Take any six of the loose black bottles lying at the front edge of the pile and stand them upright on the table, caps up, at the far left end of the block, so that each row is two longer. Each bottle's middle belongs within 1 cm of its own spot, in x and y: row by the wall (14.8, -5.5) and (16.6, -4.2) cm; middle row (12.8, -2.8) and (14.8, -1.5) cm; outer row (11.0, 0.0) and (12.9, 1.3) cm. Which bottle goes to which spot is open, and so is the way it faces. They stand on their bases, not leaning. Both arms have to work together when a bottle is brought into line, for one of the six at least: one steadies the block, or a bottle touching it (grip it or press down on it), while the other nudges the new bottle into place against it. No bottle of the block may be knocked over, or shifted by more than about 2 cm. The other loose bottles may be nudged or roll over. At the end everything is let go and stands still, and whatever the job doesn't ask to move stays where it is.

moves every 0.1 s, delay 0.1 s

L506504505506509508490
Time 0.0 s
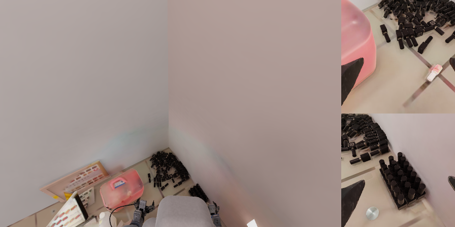C547 R562830337491558581599499512102e585753193 L455831341514559579598500482102e425754200

L513508510512517517490
L517515509513520519484
L517515509512520518489
L515515509512520519484
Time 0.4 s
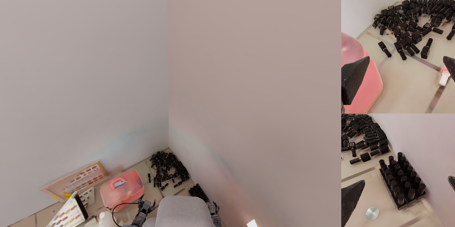C547 R562830337491558581599499512102e585753193 L460834346521549585589527462087e417756206

L516513510513520519489
L516514510513520518484
L515514510513520518489
L514515511513520519483
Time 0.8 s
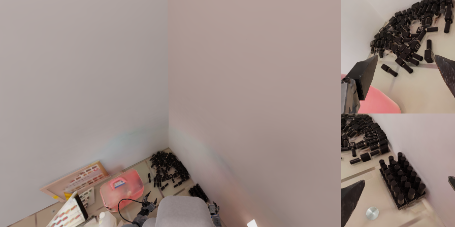C547 R562830337491558581599499512102e585753193 L466838350534540585562558448068e409760216

L514514511513520519488
L514513511513520519484
L514513511514520519489
L514514511514520519484
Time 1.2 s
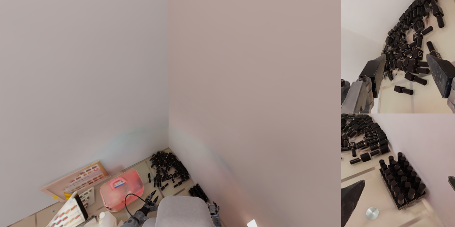C547 R562830337491558581599499512102e585753193 L473843355550535579520584450047e402764230

L514515511513519519489
L514513512513520519485
L514512511513520519490
L513513512514520519494
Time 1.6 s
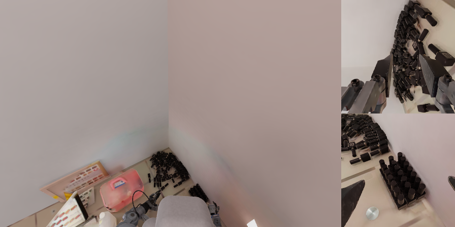C547 R562830337491558581599499512102e585753193 L479849360562537570481593468029e398767243

L514514511514520518500
L513514512513520519500
L512513512513520519500
L513512512514520519500
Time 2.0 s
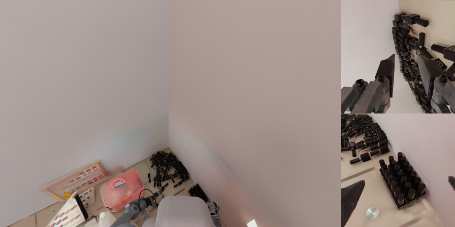C547 R562830337491558581599499512102e585753193 L484854364570543557449586497028e397768256

L513513511514520519500
L513513511514520518500
L513513512514520518500
L513514512514520519500
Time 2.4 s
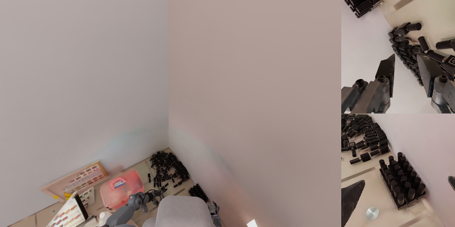C547 R562830337491558581599499512102e585753193 L489859367572551547433569527028e397769268

L514513511513520519500
L514513511513519519500
L514513511514520518500
L515513510514520518500
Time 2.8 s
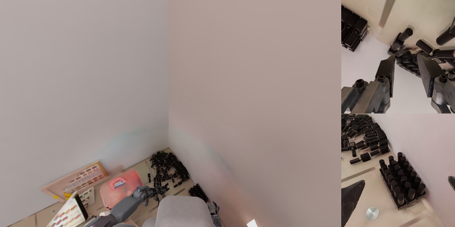C547 R562830337491558581599499512102e585753193 L495866372567565537431535563028e399769282

L514514510514520519500
L515513510513520519500
L514513510513520519500
L513514509508512511500
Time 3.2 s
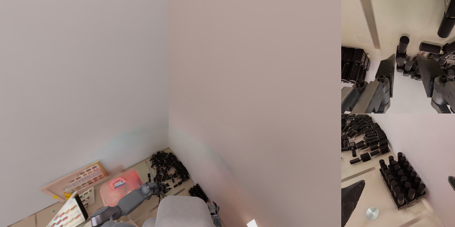C547 R562830337491558581599499512102e585753193 L499871376558575533444506583028e403769292

L512517506502503503500
L504513503e508499512
L499505501e501496509
L498500502
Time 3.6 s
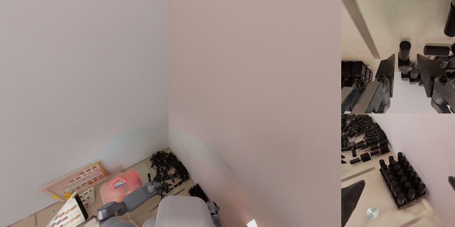C547 R562830337491558581599499512102e585753193 L503876378555577533449500586028e408769298

hold
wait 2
L506506502
L511512504500501500500
L512513503
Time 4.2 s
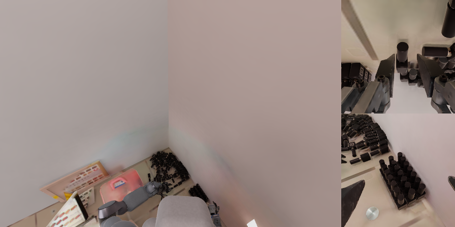C547 R562830337491558581599499512102e585753193 L505878379555577533450499587028e410770300

L507513504
L506512504e512500512
L507511504e512499514
L503507503500501500484
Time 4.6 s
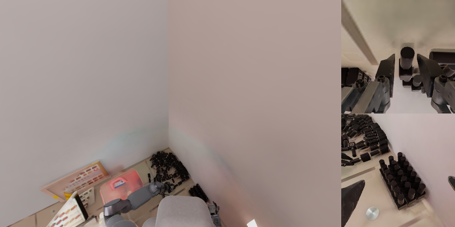C547 R562830337491558581599499512102e585753193 L508882380556577532450499587028e415771303

L501503501499500500484
L499501500499500500489
hold
hold
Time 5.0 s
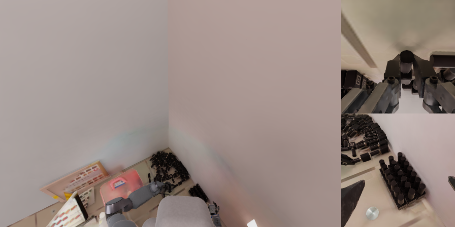C547 R562830337491558581599499512102e585753193 L508884381556577532451500587015e416771305

hold
L501500500500500500490
hold
hold
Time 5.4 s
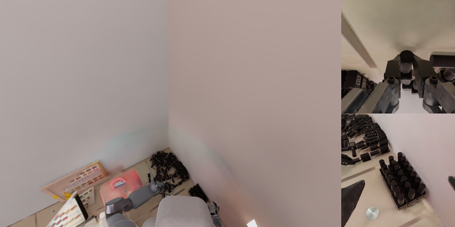C547 R562830337491558581599499512102e585753193 L509884381556577532451500587015e416771305

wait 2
L501486498
L502472495
L507468497495493496490
L511473499489486492490
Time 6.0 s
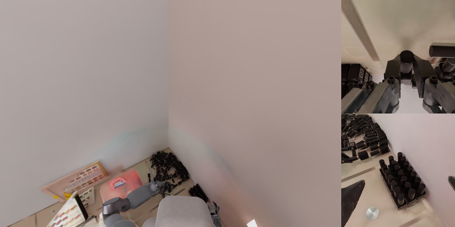C547 R562830337491558581599499512102e585753193 L508878380555577531448502586015e413769304

L511480500484481490490
L507484501482479489490
L508484503482478488490
L508485502481478488490
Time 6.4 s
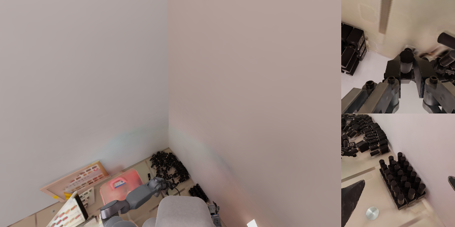C547 R562830337491558581599499512102e585753193 L512869380558576529427533560015e413772299

L508486502481478489490
L507486503482478489490e505507491
L509486502482478488490e504506492
L507488502482478490490
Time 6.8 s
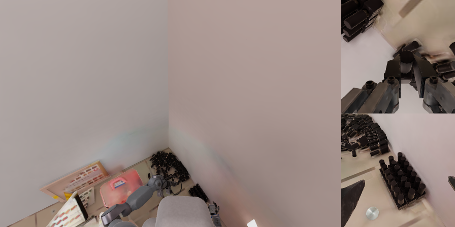C547 R562830337491558581599499512102e585753193 L515864381562574528421556527015e416776294

L509489501481478489490
L511488501481478488490e510508490
L510491502481478489490e508506493
L510492502482479490490
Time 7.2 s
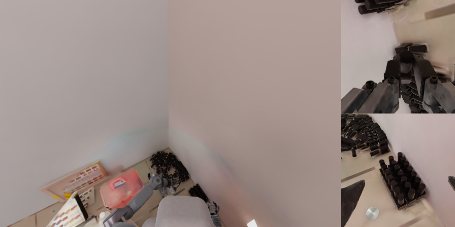C547 R562830337491558581599499512102e585753193 L519859382565571528433570478015e421780289

L513493501481478489490
L512494501481477488490
L512495501481477488490
L512497501481478489490
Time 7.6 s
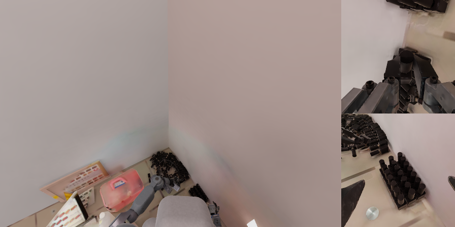C547 R562830337491558581599499512102e585753193 L524857382567568530455569444015e428784285

L514498501481478489490e516507491
L514499501481478489490e515505492
L513502499481479490490
L515500499481478489490
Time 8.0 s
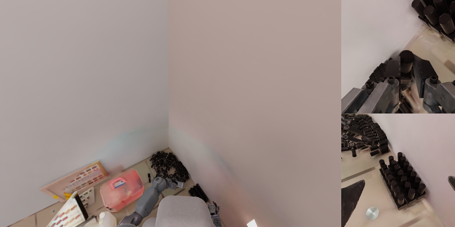C547 R562830337491558581599499512102e585753193 L531856383568565534494551414015e437787280

L515500500481477489490
L514501500481478489490e514503494
L515501500481478488490e510501497
L513503501481479490490
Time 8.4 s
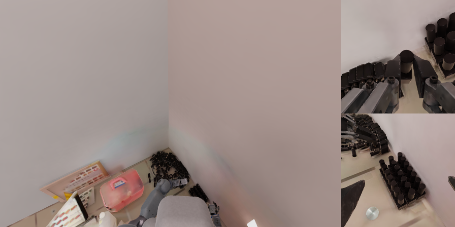C547 R562830337491558581599499512102e585753193 L537856383567564538527527407015e446789276

L517505500483481491490
L515508501485482491490
L514515501492490495490e506499507
L514520501498497499490e494498518
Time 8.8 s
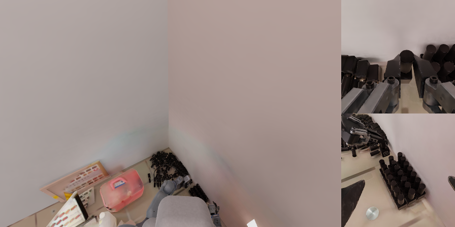C547 R562830337491558581599499512102e585753193 L544857384566563541552501415015e455790275

L513524501
L517524500
L510515500
L502506499e496498508
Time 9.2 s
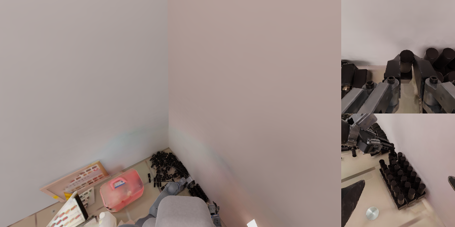C547 R562830337491558581599499512102e585753193 L551866384565564541553500415015e456789280

Le493499506
hold
hold
hold
